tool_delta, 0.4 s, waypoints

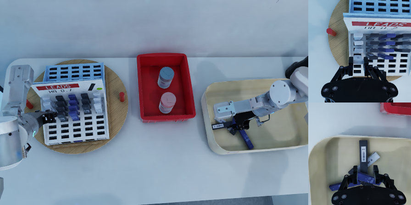R 328 789 248, -24 97 0, -19 -5 98, 31. L -238 694 222, -6 86 50, 99 0 12, 19. Camera 868, 9 93 36, 100 -10 0

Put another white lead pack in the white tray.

R495500512506499502499 L499501501500500500488
